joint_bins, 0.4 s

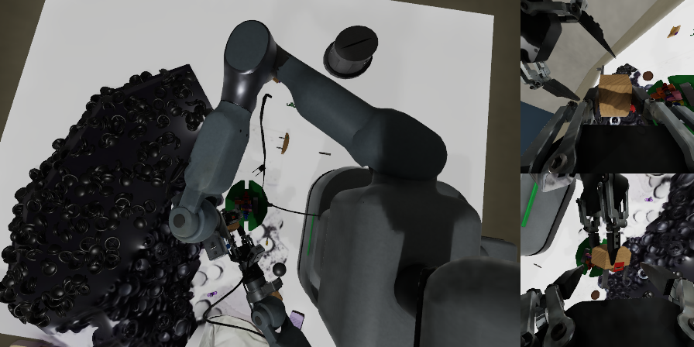R joints 22 61 -65 107 9 -42 -74, 349 -2 368, -8 10 -99, 83 56 -1, 99. L joints 80 -40 6 -114 25 -15 -3, 332 -3 338, 56 -81 -15, -62 -30 -72, 47. Camera 246 -89 1187, 2 -12 -99, -99 -16 0

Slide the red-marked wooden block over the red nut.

148 164 104 68 169 137 101 251 130 130 132 120 186 152 117 9
